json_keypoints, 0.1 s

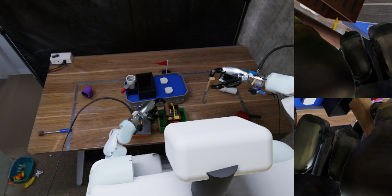R 397 -211 337, -4 90 -43, -100 -2 5, 14, tips 38 -145 240, 38 -169 240, 32 -137 143, 51 -142 133, 63 -144 118. L 404 -18 138, -1 -82 -57, 100 0 -1, 72, tips -50 127 237, -53 214 236, -17 148 143, 1 155 132, 19 160 122. Camera -149 142 1039, 58 -7 -81, -12 -99 0
{"right": {"points": [402.5, -319.3, 388.4, 414.6, -210.5, 336.2, 380.2, -211.3, 338.0], "thumb": [37.8, -145.0, 239.9], "index": [38.3, -168.6, 240.4], "middle": [31.6, -137.2, 143.4], "ring": [50.8, -141.5, 132.6], "little": [62.6, -143.7, 118.4]}, "left": {"points": [404.5, 80.6, 207.1, 449.6, -17.7, 137.6, 357.8, -17.8, 138.9], "thumb": [-49.8, 126.9, 237.2], "index": [-53.2, 214.0, 236.3], "middle": [-17.1, 148.3, 143.2], "ring": [0.9, 155.3, 131.8], "little": [18.8, 160.2, 121.8]}}

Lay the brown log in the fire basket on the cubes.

{"right": {"points": [402.7, -319.2, 388.3, 407.5, -210.6, 336.5, 387.6, -211.0, 337.5], "thumb": [38.0, -144.7, 240.0], "index": [38.4, -168.4, 240.3], "little": [62.5, -143.8, 118.3]}, "left": {"points": [405.7, 75.0, 204.0, 430.2, -23.2, 135.0, 381.5, -23.3, 135.1], "thumb": [-50.1, 126.2, 237.1], "index": [-53.0, 213.4, 236.3]}}
